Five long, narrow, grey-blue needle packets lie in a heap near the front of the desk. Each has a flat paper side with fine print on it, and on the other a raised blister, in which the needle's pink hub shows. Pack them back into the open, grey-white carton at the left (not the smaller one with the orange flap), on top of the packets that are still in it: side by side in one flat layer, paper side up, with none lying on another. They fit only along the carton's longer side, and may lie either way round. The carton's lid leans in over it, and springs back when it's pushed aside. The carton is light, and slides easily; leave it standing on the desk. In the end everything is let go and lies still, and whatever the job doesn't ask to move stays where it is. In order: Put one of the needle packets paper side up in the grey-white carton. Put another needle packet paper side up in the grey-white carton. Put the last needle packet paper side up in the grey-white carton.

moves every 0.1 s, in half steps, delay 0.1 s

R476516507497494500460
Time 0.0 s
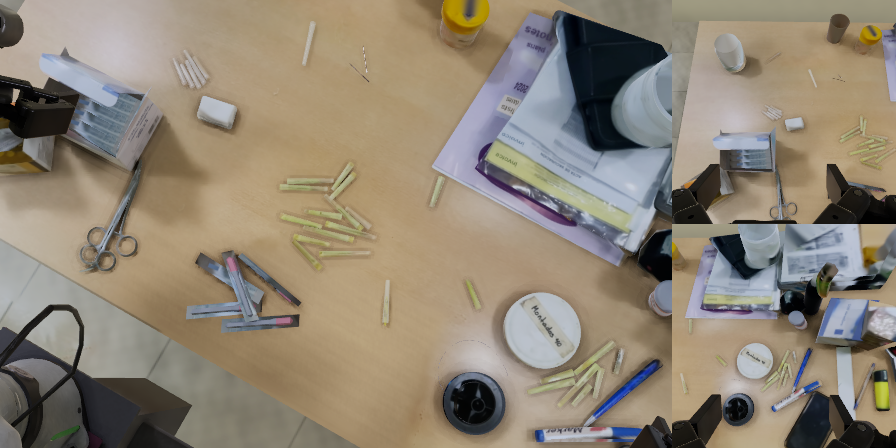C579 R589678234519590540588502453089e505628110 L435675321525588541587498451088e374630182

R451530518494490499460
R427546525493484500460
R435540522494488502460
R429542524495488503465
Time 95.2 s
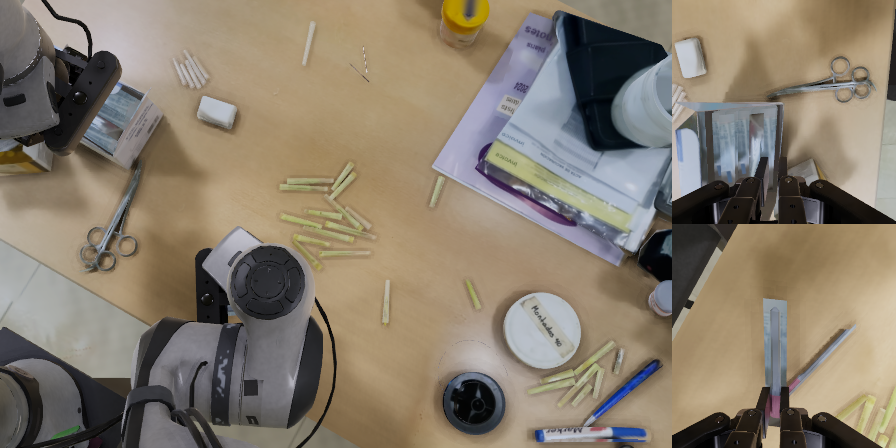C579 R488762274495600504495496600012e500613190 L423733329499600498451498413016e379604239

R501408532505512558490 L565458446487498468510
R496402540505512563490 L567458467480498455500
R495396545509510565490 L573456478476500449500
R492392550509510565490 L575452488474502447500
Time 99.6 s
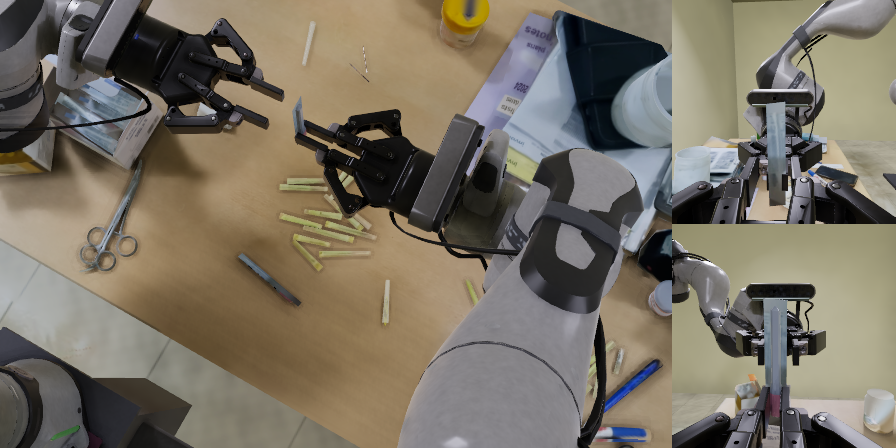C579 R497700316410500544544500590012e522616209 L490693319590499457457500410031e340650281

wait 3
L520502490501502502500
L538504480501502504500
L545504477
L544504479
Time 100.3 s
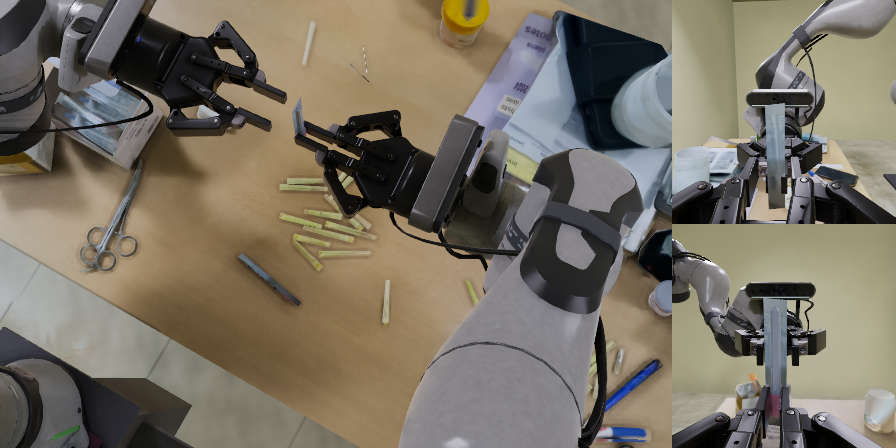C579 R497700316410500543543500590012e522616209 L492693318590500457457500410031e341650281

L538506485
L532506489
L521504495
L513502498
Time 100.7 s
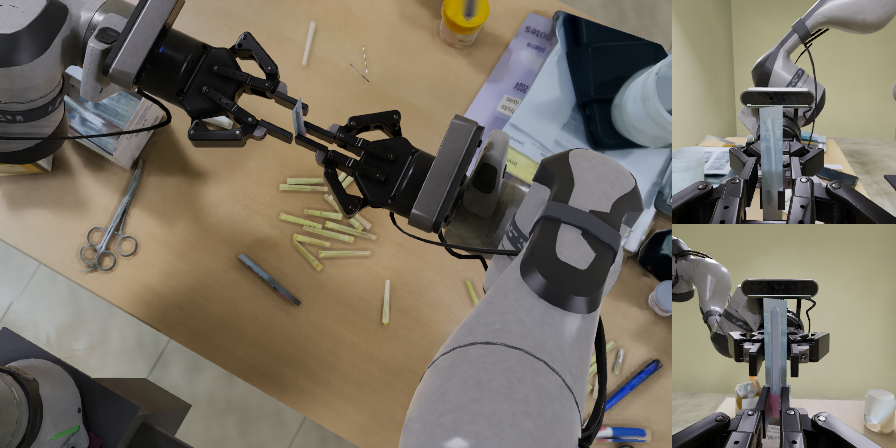C579 R497700316410500543543500590012e522616209 L497693315590501456456499410031e343649284

L508502501
L507502503
L507502503
L506502501
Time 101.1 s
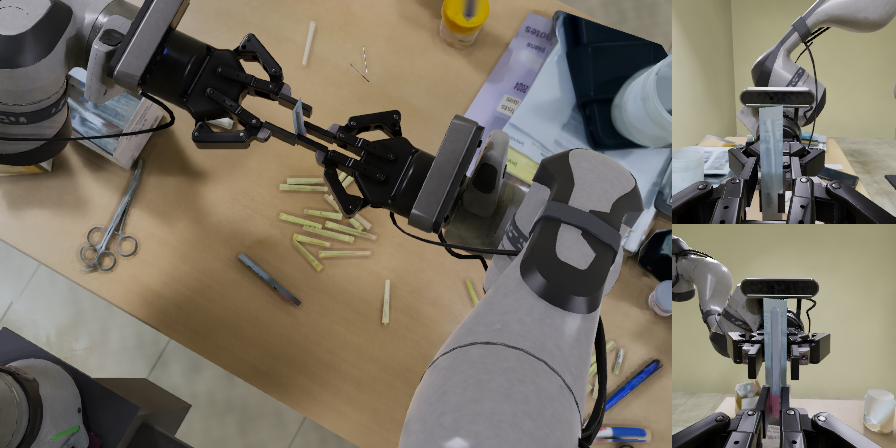C579 R497700316410500543543500590012e522616209 L498693315590501456456499410031e343649284

L506500501499500498468
L504500502499500498468
L501500502499500498472
L500500503499500498481
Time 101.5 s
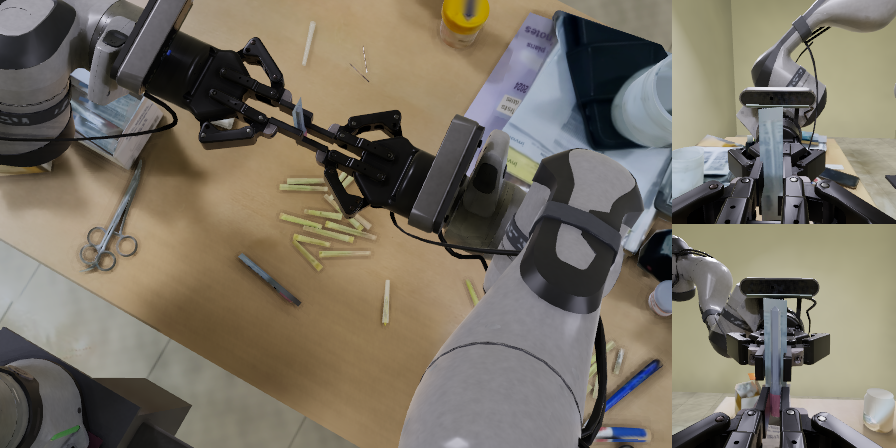C579 R497700316410500543543500590012e522616209 L499693314590501456456499410016e344650285

L498500501499502498487
L498500501499502498487
L498500501500502500487
hold
hold
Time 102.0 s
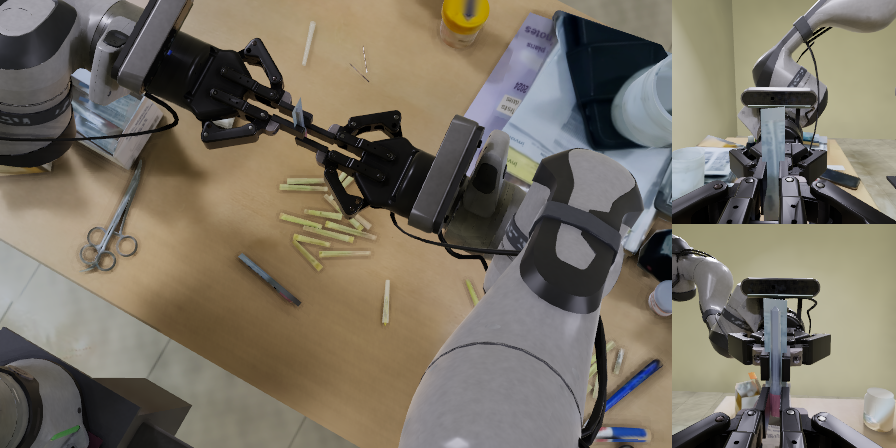C579 R497700316410501543543500590012e522616209 L499693315590501457457499410013e344650285

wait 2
R498498501500500500518
R498498501500500500518
R498500501500500500518
R498500501500500500509 L498502497
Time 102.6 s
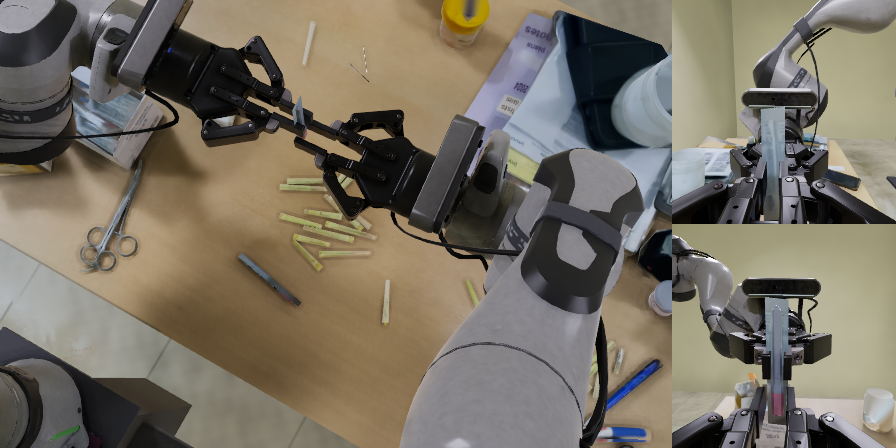C579 R497700316410500544544500590029e522616209 L499693315590500456456500410013e344650285

L498504494
L498504494
L499506496
L499506496
L499506496
L499504496
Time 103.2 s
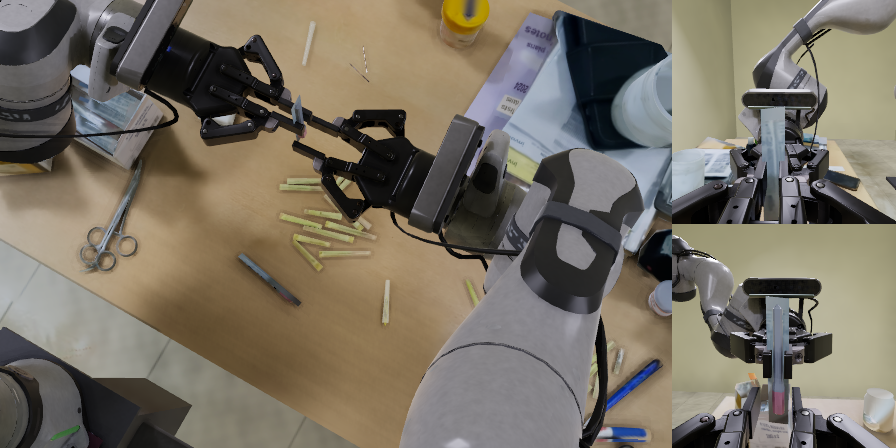C579 R497700316410500543543500590030e522616209 L499693315590500456456500410013e344650285

L498502497
R521500492 L471504508
R545500480 L444506521
R569496465 L426514524506500515490
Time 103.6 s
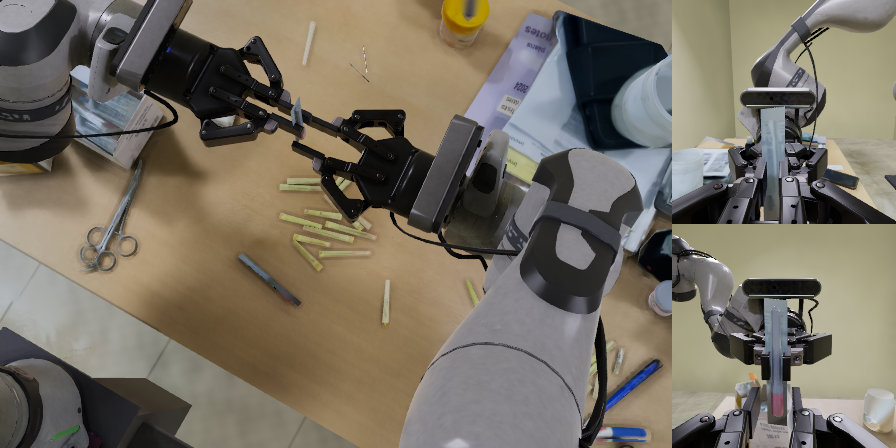C579 R497700316410501544544500590030e523616209 L498693315589500455455500411013e343650284

R587492450 L416522523514498530490e488432425
R571488452 L436520514514498530490e497434438
R569480445e521488488 L448522503516500533490
R566476438e520486483 L454528494517502537490
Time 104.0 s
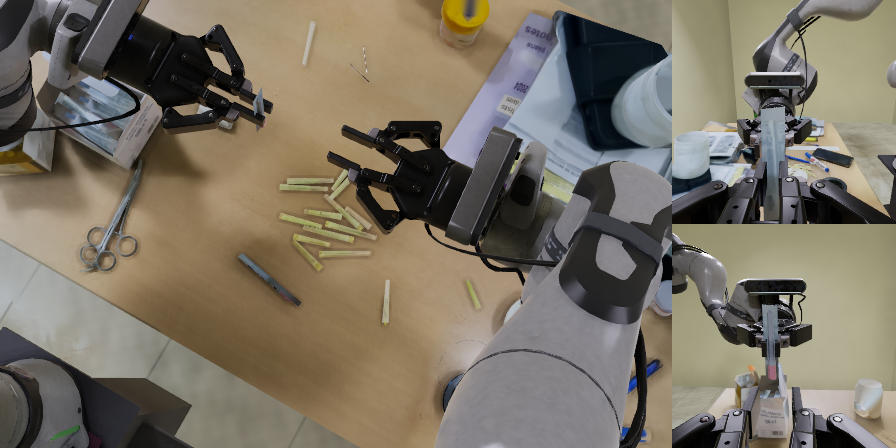C579 R509700311411502545545500589030e526615209 L486696319589512456456501410013e341644276

R562476436 L457530491517502537490
R566474431 L451532493518500539490
R569472428 L445536492519500540490
R566472431 L445534492518500539490
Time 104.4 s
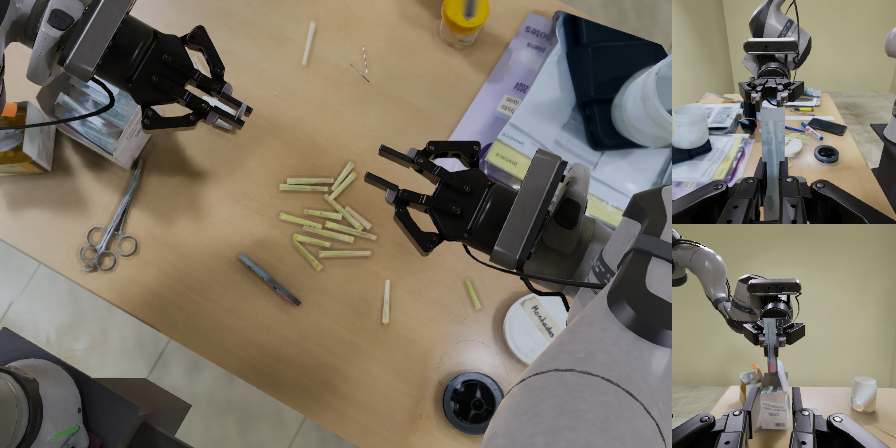C579 R518698305410503545545500590030e529613207 L481699319586527457455501411013e343636270

R570470430 L444536494516500540490
R574470428e526490484 L442536495518500542490
R569472431e521492488 L448534496518498539490
R546480447 L440538496520498542490
